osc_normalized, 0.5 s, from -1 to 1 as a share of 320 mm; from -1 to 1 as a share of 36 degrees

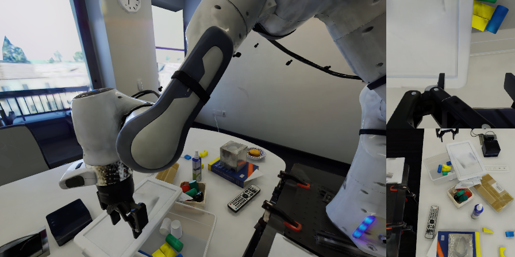R 468 420 214, 0 0 -100, -98 -21 0, 76. Camera 148 523 591, 60 -71 -36, -77 -64 -2

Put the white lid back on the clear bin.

[0.000, 0.000, -0.001, 0.000, 0.000, 0.000, -0.73]
